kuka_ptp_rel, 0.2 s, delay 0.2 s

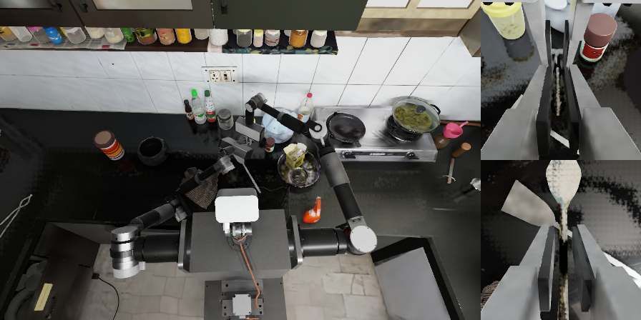R joints 8 102 -23 -35 114 82 76, 606 -63 186, 1 0 -100, -53 -85 -1, 9. L joints -122 -102 151 -102 3 88 -34, 571 -41 223, 62 -40 -67, -54 -84 1, 6. Camera -177 -12 1358, 50 0 -87, -3 -100 -2

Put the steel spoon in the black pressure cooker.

R: GRIP(29.8)
L: GRIP(0.0)
